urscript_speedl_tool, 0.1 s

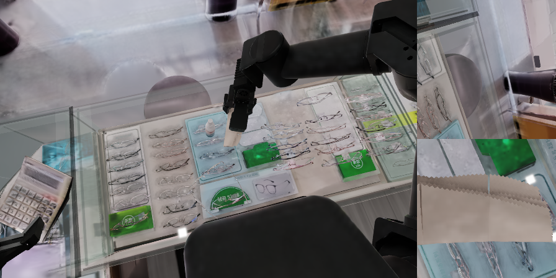R 99 711 329, 0 100 0, -99 0 17, 55. L -402 505 2, 16 58 80, 99 -4 -17, 107. Camera 732, 0 95 30, 100 0 0

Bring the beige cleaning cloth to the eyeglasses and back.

speedl(in_tool([0.090, 0.019, -0.088, 0.01, 0.08, 0.20]), a=5) # right
rq_move(166) # right
speedl(in_tool([0.000, 0.000, 0.000, 0.00, 0.00, 0.00]), a=5) # left
rq_move(0) # left
